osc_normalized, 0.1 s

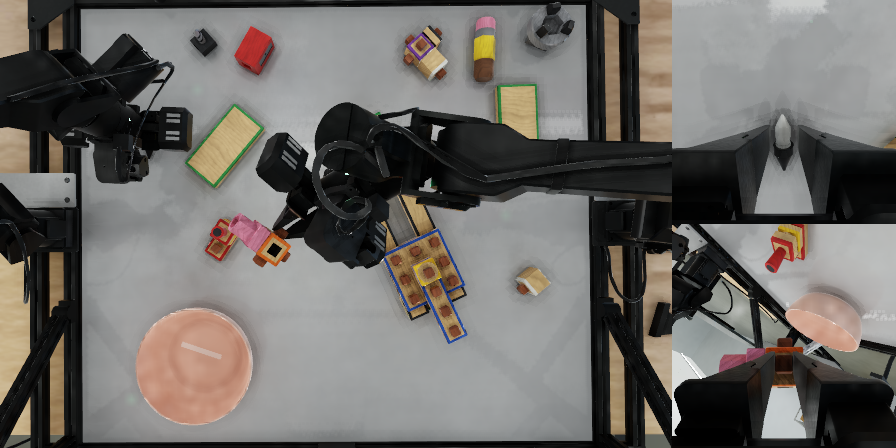R -3 60 186, -38 75 -54, -59 -65 -49, 13. L 148 304 16, 0 1 -100, -5 -100 -1, 19. Camera -5 -6 716, 1 1 -100, -1 -100 -1

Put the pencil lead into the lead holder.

[0.000, 0.000, 0.000, 0.000, 0.000, 0.000, 1.00, 0.000, 0.000, 0.000, 0.000, 0.000, 0.000, 1.00]
